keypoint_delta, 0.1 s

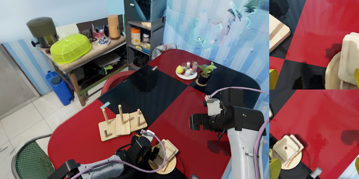R 287 552 315, -1 89 46, 100 2 -3, 94. L 47 762 325, 42 62 66, 85 -1 -53, 94. Camera 852, -2 72 69, 100 3 0

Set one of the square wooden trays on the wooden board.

R500500500 L517497490520489479530489507
